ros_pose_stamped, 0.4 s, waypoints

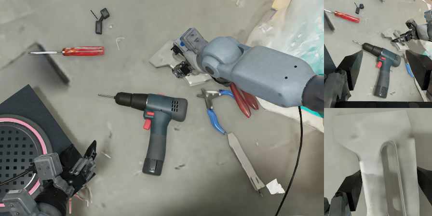R 561 -108 23, 34 20 -92, 50 -87 -1, 67. L 336 200 344, 67 -43 -60, -18 -89 43, 58. Camera 141 76 1336, 22 -7 -97, -28 -96 0
right_pose: {position: {x: 0.5614, y: -0.1084, z: 0.0232}, orientation: {x: -0.947, y: -0.252, z: -0.193, w: 0.055}}
right_gripper: {position: 0.0671}
left_pose: {position: {x: 0.3358, y: 0.1996, z: 0.3438}, orientation: {x: 0.895, y: -0.001, z: 0.377, w: 0.239}}
left_gripper: {position: 0.0581}

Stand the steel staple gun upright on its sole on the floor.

right_pose: {position: {x: 0.5653, y: -0.1052, z: 0.0273}, orientation: {x: -0.946, y: -0.250, z: -0.198, w: 0.062}}
right_gripper: {position: 0.0265}
left_pose: {position: {x: 0.3358, y: 0.1993, z: 0.3438}, orientation: {x: 0.895, y: -0.003, z: 0.375, w: 0.241}}
left_gripper: {position: 0.0577}
